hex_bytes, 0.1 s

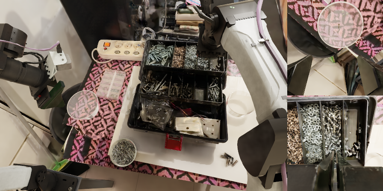R 160 475 387, 14 84 52, 97 -2 -23, 4. L -340 472 272, 37 91 20, 49 -1 -87, 86. Camera 646, -10 88 46, 99 11 0

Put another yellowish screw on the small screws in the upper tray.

8047FF80280B7FA801FFF80080080080080080000B
